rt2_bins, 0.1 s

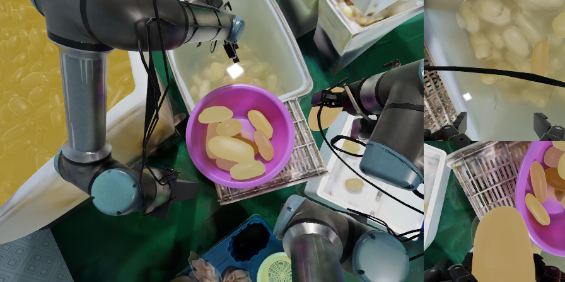R 347 -182 828, 22 18 -96, -8 98 16, 74. L 615 126 577, -25 -44 -86, 90 21 -37, 87. Camera 81 12 1414, 17 16 -97, 22 -97 -12

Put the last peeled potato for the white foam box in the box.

0 127 114 111 131 134 127 159 120 126 142 130 127 125 1
